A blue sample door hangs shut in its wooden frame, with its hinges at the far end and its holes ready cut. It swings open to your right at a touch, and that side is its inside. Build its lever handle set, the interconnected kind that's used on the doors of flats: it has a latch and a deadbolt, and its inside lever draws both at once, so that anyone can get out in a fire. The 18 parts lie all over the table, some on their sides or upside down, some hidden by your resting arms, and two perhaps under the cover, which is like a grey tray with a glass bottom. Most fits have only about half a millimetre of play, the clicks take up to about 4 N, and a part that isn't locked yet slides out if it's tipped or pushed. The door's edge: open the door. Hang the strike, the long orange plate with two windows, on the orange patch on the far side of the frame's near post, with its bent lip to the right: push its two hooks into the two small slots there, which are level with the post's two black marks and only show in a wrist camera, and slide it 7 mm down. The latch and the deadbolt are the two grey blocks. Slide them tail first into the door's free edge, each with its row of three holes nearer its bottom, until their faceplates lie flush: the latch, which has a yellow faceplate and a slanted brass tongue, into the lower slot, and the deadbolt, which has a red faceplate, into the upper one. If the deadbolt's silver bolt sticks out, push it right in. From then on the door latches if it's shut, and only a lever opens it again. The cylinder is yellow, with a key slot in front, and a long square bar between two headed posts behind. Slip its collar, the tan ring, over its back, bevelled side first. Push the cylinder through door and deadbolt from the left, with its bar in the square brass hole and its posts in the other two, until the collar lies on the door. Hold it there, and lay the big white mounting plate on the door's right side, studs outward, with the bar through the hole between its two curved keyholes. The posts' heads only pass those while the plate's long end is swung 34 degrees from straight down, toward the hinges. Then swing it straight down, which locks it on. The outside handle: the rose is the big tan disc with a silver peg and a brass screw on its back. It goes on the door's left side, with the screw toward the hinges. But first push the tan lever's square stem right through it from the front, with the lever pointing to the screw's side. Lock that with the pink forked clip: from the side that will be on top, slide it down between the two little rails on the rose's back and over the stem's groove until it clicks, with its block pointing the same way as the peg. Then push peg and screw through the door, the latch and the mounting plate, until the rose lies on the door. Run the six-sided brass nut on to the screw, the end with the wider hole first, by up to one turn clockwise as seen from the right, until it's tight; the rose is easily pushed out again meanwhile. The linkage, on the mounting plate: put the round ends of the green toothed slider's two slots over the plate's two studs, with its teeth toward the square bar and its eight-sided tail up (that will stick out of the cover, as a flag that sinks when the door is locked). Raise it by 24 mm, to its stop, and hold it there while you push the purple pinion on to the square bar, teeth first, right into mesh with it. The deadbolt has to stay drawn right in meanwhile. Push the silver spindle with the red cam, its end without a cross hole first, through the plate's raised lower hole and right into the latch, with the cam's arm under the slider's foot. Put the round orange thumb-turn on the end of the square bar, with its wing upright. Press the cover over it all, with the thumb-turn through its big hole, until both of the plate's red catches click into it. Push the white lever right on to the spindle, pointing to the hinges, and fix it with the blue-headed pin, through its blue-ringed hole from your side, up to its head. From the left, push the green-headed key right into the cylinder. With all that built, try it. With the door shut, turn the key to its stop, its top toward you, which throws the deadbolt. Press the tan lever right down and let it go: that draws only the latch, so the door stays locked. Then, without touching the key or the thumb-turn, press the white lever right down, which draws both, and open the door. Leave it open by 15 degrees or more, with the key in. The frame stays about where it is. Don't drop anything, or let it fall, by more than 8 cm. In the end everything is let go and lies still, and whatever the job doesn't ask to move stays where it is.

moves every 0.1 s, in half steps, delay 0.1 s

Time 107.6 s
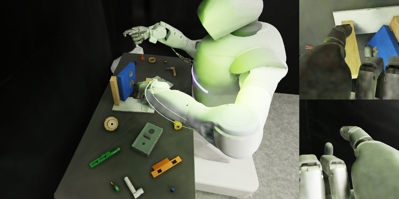C546 R465617498441488420572447455028e587654517 L491661404476596514442475577042e556596314

R493480502493496496500 L512510476500502500500
R495480503492498498500e496474532 L512510478
R497480503494498498500e501468542 L511510476501502498500
R497482505496498499500 L512510476
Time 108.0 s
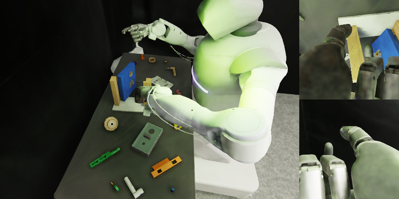C546 R464613499443485419572443460028e586650523 L493663399477596514443475578042e560597311

R495482503494498498500 L512510476500502500500
R495484503493498496500e498472531 L512510476501504498500
R495482503493498496500e500464539 L512510476
R495482505496498499500 L512512476
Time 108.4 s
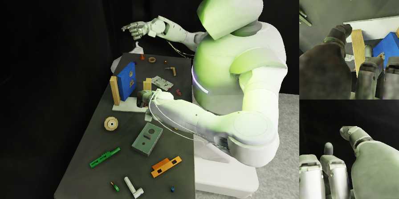C546 R464609499444482419572440464028e585645528 L496665394478597515444475579042e564597309

R495484503494498498500 L512512476500502500500
R497484503494498498500e499472527 L512510476
R497486503494498498500e503464534 L512510476499502498500
R497488505 L512510478
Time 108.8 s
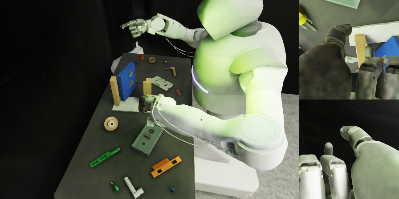C546 R463606500445479419572438468028e585641532 L499668389479597515445476580042e568597307

R498490501498500499500 L512512478
R498490501497500497500 L514512477501500498500
R498490501495498497500e502470523 L514512477
R498490501e503464528 L512512476499502498500
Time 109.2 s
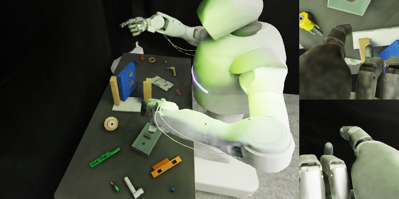C546 R462604500445478419571437469028e584638534 L501670385480597515445477580042e571598306

R497490505498500499500 L512512476
R497490503 L512510478
R498494501e500480515 L512510478499500498500
Re504476518 L514512477
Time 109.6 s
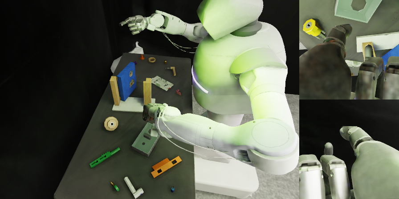C546 R462602500446476419571435472028e584633537 L504672380482597514446478581042e575598304

L514512477
L512512476499500498500
L512512476
Re503482511 L514512477499502498500
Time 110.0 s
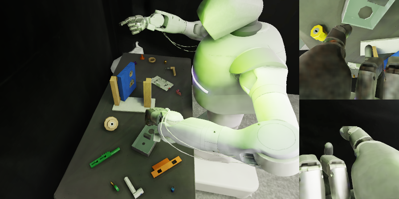C546 R462602500446476419571435472028e584630539 L507675376484598514446480581042e578598303

Re505480514 L514512477
L512512478
L512512478499500498500
L514512479
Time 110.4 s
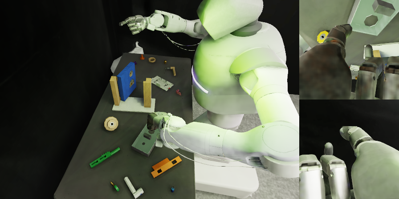C546 R462602500446476419571435472028e585628541 L510677371485598513446481582042e581599302

L514512479499500498500
Re502486507 L514512477
Re502484509 L512512476499500498500
L512512476
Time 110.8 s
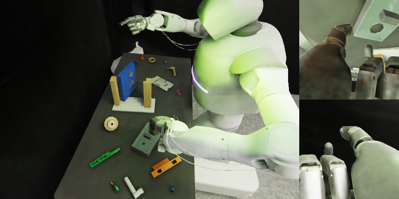C546 R462602500446476419571435472028e585627542 L512679367486598512446482582042e584599302

L514512477499500498500
L514512479
L514512479499500498500
L514512477
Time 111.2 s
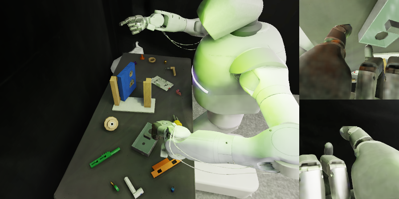C546 R462602500446476419571435472028e585626542 L515682362488599511446484582042e587599301

L512512476499500498500
L512512478
Re502488507 L514512479499500496500
Re502488507 L514514477
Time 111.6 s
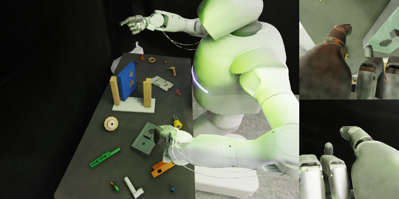C546 R462602500446476419571435472028e585626542 L518685357490599511446486583042e589599301

L514512477
L514512479499500498500
L514512479
L514512479
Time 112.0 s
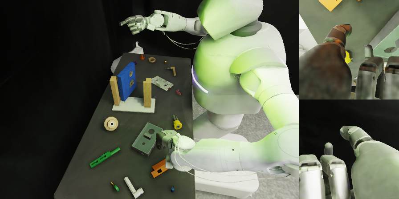C546 R462602500446476419571435472028e585625543 L521687353492599510445487583042e591599301

L512512478499500498500
L511510480
L511508482
L510508484499500498500
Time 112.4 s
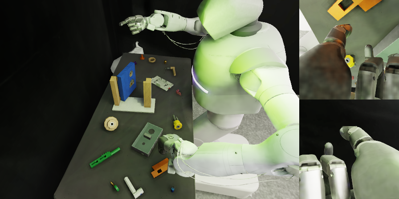C546 R462602500446476419571435472028e585625543 L523689349493599510445488583042e592599301

L510508486
L507508487
L507508487
L506504491
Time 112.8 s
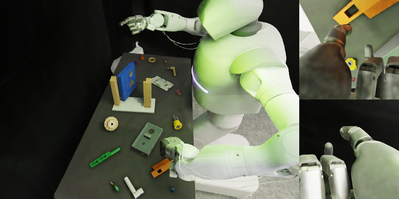C546 R462602500446476419571435472028e585625543 L525691346494599509445489583042e593598301

L504504491499500498500
L504504491
Re501490504 L504504493
Re501490504 L506504493
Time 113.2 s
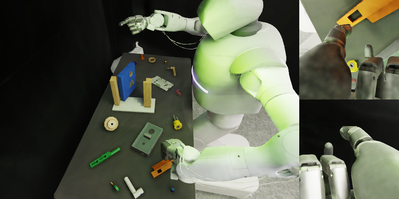C546 R462602500446476419571435472028e585624543 L526692344495600508445491583042e594598301

L506504493
L504504493
L503504495
L503502495
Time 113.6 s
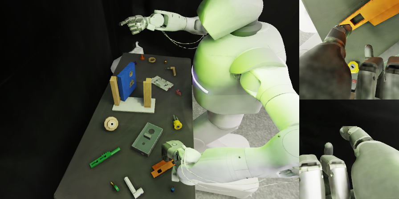C546 R462602500446476419571435472028e585623543 L527693343496600508445490583042e594598301

L504502493499500498500
L504504493
L505506495
L503504495
